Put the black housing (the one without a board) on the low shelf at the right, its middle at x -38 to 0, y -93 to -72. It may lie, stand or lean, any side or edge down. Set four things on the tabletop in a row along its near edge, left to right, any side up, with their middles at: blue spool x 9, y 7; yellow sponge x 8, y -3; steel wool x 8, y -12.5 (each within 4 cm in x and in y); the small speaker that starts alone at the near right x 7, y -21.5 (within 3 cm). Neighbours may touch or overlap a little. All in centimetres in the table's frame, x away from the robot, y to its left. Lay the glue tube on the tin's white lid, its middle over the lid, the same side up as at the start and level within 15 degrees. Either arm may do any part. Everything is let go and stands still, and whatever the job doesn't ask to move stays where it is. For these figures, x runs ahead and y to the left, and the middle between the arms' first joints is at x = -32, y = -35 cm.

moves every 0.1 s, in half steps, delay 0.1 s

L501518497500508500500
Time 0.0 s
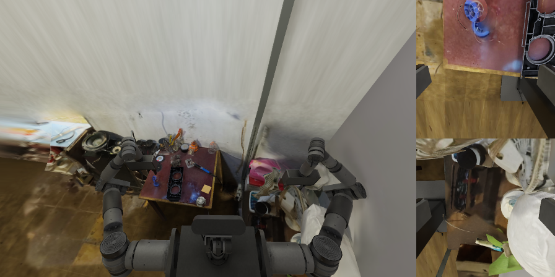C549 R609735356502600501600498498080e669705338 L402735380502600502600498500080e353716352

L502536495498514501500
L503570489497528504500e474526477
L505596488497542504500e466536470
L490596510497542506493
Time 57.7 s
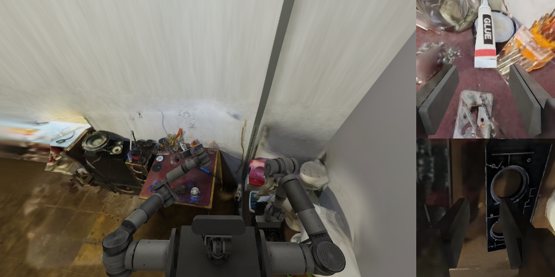C549 R593839327516597484598483496022e593689364 L453757439465574557586500552037e421740361

L505490497
hold
hold
hold
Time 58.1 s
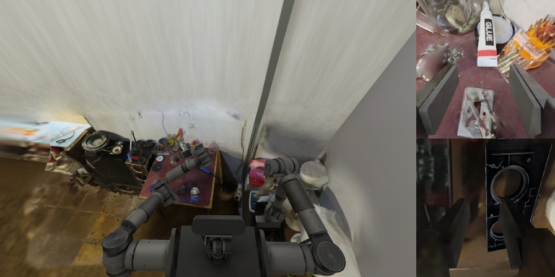C549 R593839327516597484598483496022e593689364 L454755438465574557586500552037e421739361

hold
hold
hold
hold
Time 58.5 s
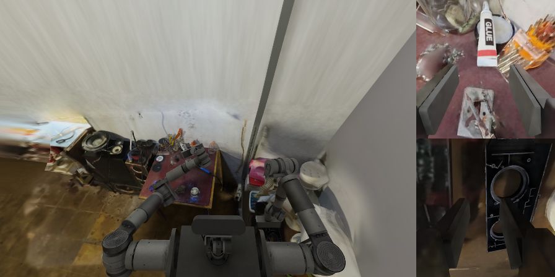C549 R593839327516597484598483496022e593689364 L454755438465574557586500552037e421739361

hold
hold
hold
hold
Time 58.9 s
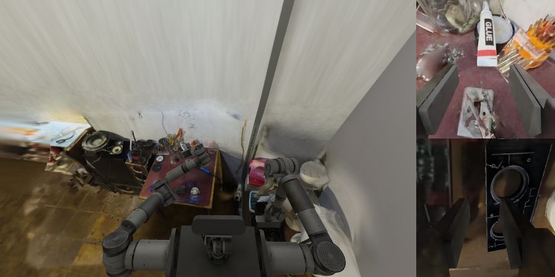C549 R593839327516597484598483496022e593689364 L454755438465574557586500552037e421739361

hold
hold
hold
hold
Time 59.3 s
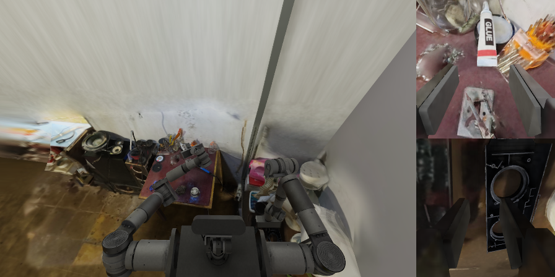C549 R593839327516597484598483496022e593689364 L454755438465574557586500552037e421739361

done
